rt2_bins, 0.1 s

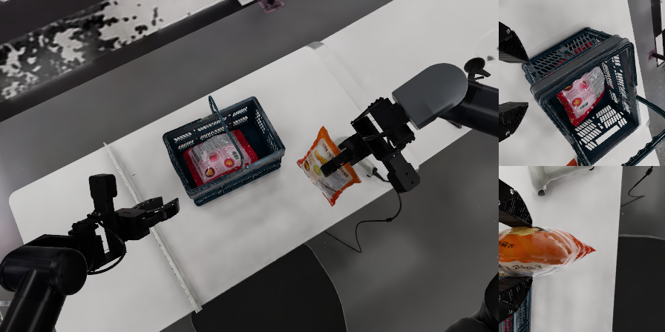R 346 -321 238, 10 17 -98, -3 99 17, 56. L 503 90 196, 19 -65 -74, -62 -66 42, 47. Camera 225 17 1068, 27 -17 -95, -54 -84 0

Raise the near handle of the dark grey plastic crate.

0 130 119 131 120 126 132 119 135 126 130 121 131 140 127
